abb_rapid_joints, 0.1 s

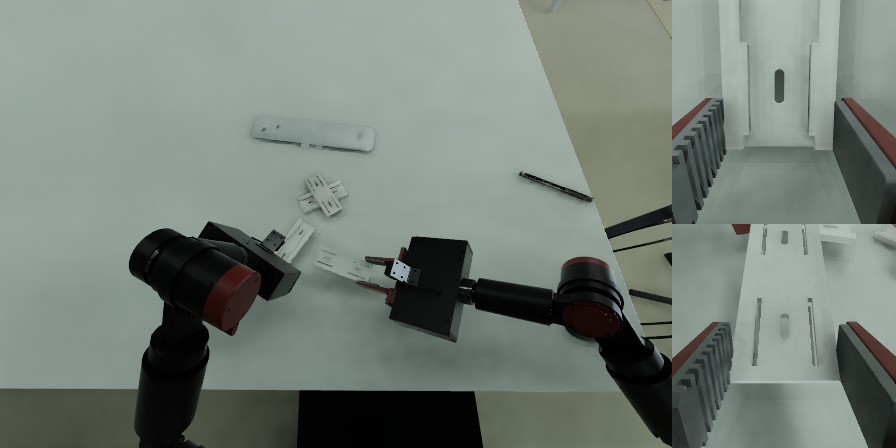R joints 121 -96 -125 -78 45 60 -37, 365 101 70, 28 78 -57, 94 -35 -1, 39. L joints -97 -96 117 -120 1 114 7, 394 277 35, 22 -14 -96, -55 -83 -1, 40. Camera 265 159 561, 37 0 -93, 0 -100 0
T_ROB_R: MoveAbsJ [121.4,-96.0,-124.7,-77.6,45.0,60.4,-36.5], vmax, fine, tool0;
T_ROB_R: g_MoveTo 39.5;
T_ROB_L: MoveAbsJ [-97.4,-96.4,116.5,-119.7,1.0,114.0,7.2], vmax, fine, tool0;
T_ROB_L: g_MoveTo 39.6;

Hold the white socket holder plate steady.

T_ROB_R: MoveAbsJ [127.1,-104.1,-126.6,-61.7,44.3,53.3,-39.1], vmax, fine, tool0;
T_ROB_R: g_MoveTo 0.0;
T_ROB_L: MoveAbsJ [-92.5,-99.2,122.3,-122.5,8.1,114.1,2.2], vmax, fine, tool0;
T_ROB_L: g_MoveTo 0.0;
